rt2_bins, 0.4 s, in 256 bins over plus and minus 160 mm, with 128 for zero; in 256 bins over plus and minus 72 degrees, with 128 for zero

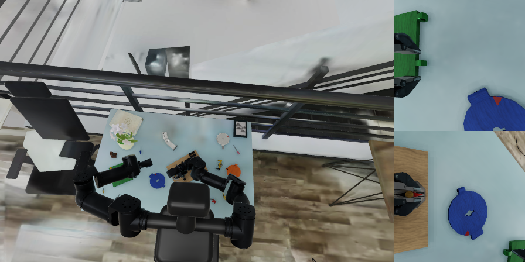R 258 118 50, -29 40 -87, 82 58 0, 11. L 251 422 60, -8 22 -97, -89 -45 -3, 37. Camera 72 -22 1427, 37 1 -93, 8 -100 2

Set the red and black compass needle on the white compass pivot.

0 128 128 126 128 128 128 255 128 128 128 128 128 128 168
